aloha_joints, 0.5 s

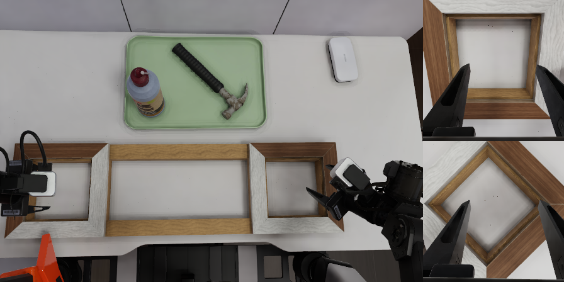R joints -14 72 -53 43 36 -50, 219 -281 145, 47 46 -75, 70 -71 0, 66. L joints 12 92 -79 79 -21 103, 202 306 138, 0 -36 -93, -100 0 0, 66. Camera 146 1 873, 21 -6 -98, -2 -100 6
[0.202, 1.603, -1.378, 1.379, -0.368, 1.792, 0.70, -0.239, 1.258, -0.917, 0.755, 0.624, -0.874, 0.70]

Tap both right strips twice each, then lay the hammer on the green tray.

done
